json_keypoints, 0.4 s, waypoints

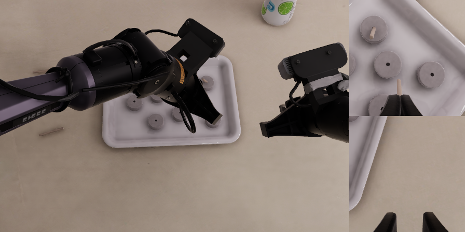R 293 -193 129, 49 19 -85, 37 -93 0, 16. L 329 -32 105, 32 -33 -89, -69 -72 2, 3. Camera 6 -1 696, 42 -1 -91, 4 -100 3
{"right": {"points": [234.8, -215.6, 231.4, 286.6, -176.2, 128.9, 299.9, -209.9, 129.1]}, "left": {"points": [291.0, 7.5, 211.7, 321.5, -39.7, 105.1, 337.1, -23.5, 104.7]}}

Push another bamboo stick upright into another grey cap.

{"right": {"points": [234.9, -222.3, 239.6, 285.6, -184.3, 136.0, 298.1, -218.9, 136.0]}, "left": {"points": [296.7, 2.3, 184.1, 329.8, -44.8, 78.4, 343.8, -30.5, 78.3]}}
